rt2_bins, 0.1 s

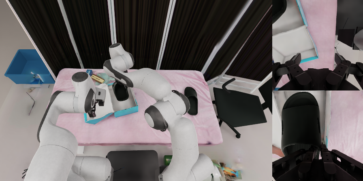R 565 89 228, -21 -19 -96, 30 -95 12, 10. L 332 259 306, 2 0 -100, -100 -2 -2, 85. Camera -83 18 1171, 54 0 -84, 3 -100 2

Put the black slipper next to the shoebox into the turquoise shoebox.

0 127 130 116 128 128 128 255 128 128 128 128 128 128 0
